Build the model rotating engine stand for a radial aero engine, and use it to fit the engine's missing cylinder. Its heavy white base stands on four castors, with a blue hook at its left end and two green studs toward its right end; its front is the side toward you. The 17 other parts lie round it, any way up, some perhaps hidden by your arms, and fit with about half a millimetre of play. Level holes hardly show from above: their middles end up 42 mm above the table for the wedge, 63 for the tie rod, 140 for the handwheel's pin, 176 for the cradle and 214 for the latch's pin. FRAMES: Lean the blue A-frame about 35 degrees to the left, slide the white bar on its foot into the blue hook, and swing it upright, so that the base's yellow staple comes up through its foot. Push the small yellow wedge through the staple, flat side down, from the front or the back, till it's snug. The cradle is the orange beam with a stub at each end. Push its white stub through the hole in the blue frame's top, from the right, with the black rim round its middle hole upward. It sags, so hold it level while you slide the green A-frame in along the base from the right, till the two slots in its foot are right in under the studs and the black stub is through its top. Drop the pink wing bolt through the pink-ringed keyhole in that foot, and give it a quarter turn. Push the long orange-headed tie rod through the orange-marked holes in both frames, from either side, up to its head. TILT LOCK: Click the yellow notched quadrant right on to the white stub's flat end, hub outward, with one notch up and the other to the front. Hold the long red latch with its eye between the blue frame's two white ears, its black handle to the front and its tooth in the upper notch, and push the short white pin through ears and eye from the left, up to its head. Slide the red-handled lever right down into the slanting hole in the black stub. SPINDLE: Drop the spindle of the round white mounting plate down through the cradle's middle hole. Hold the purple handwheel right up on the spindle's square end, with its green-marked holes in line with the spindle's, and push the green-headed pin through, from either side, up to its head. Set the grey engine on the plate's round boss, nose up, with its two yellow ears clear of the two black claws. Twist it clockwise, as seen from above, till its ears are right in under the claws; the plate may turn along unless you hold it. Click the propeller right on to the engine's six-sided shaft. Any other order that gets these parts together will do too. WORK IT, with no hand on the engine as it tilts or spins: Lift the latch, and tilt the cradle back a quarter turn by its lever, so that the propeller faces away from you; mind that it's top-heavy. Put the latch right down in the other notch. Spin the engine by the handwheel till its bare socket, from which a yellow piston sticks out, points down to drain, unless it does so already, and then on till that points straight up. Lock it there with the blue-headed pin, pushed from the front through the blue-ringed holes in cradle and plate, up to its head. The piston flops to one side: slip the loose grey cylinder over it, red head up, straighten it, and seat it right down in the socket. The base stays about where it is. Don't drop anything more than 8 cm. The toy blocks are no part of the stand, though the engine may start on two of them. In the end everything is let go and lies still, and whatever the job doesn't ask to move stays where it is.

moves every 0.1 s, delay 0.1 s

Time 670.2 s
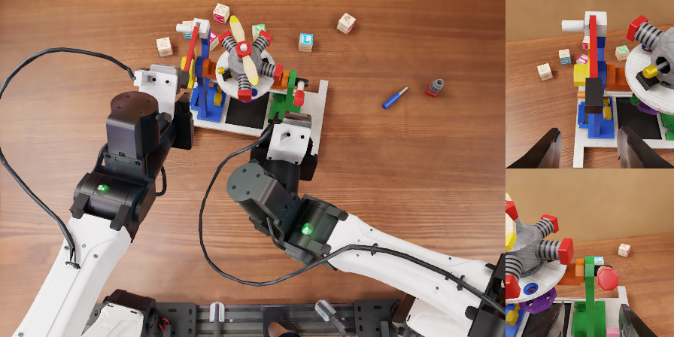C573 R517662325515522596599502484035 L469661334514550585599500483038

R507500499 L502496502
R503501500 L501498501
hold
hold
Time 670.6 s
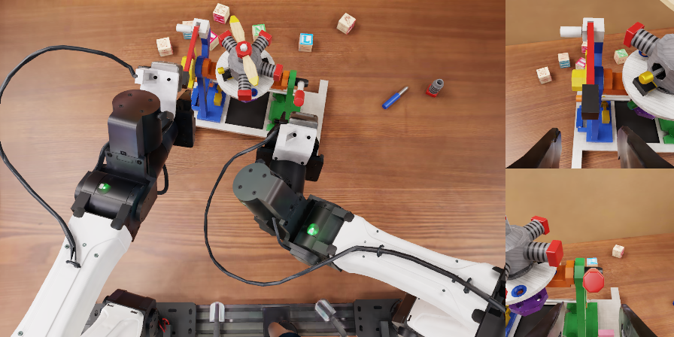C573 R519662325516522596599501483035 L469660335514549586599500484038

hold
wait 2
R501502506 L501505510
R502503512501500499500 L502509518500499499500
R501504511 L501510516
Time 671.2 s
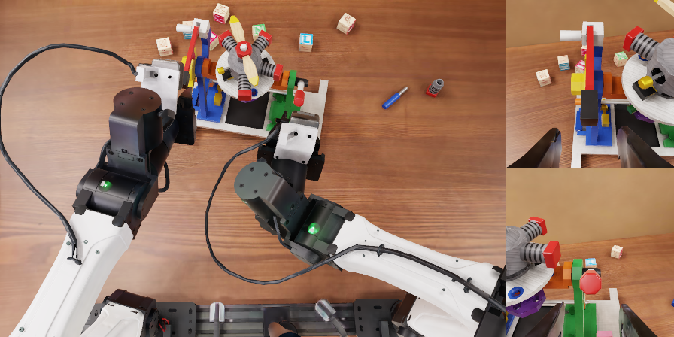C573 R520661327518520596598503481035 L470660338514548586599500484038

R498509512498498497500 L500511513
R496512513497497497500 L499507514
R495512513498496498500 L498505512
R494511512498496498500 L498506509
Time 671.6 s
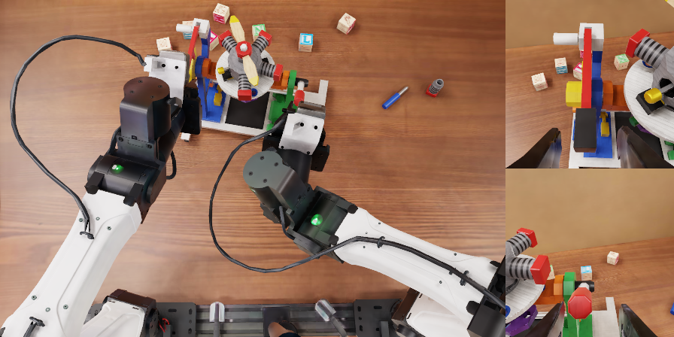C573 R522661331519519596598503480035 L472664342514549586599500484038

R493512511497496497500 L499504508
R493512511497496497500 L498504508
R492509510497496499500 L498504507
R493508510498496499500 L497503504
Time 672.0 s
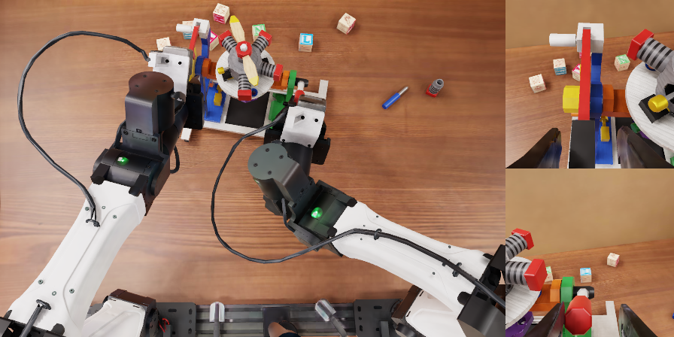C573 R523663334519519596598501480035 L472665345514549586599500484038

R492507511498496500500 L497501502
R492508512498497500500 L497500501
R491507509498497500500 L496500501
R490504507499496500500 L496500501
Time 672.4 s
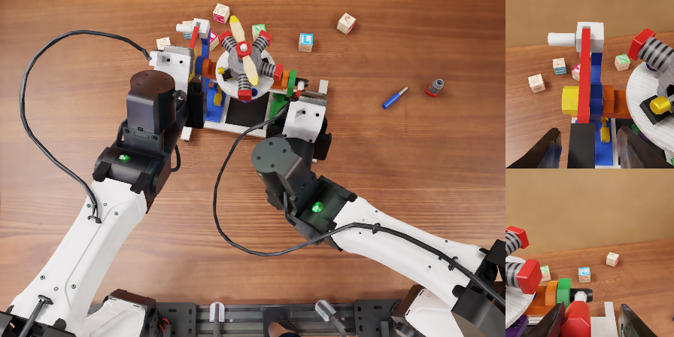C573 R524665336520520596598499480035 L472665345514549586599500484038

R490500505500496501500 L496500501
R491501504500497501500 L496500501
R491502504499497501500 L497500501
R492502504499497501500
